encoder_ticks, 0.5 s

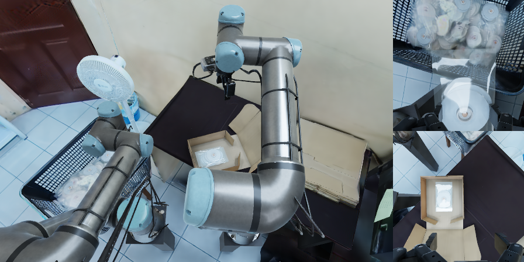R joints 84 -98 88 -79 -90 68, 433 -117 402, 0 0 -100, 96 28 0, 87. L joints 80 -117 136 -101 -91 98, 257 300 148, -14 1 -99, 95 -29 -13, 70. Camera -181 -35 1064, 54 3 -84, 2 -100 -2
3007,929,3045,1149,1023,2826,87,2961,713,3598,898,1017,3159,70

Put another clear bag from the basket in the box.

3007,929,3045,1149,1023,2826,87,2621,761,3599,754,953,2629,30
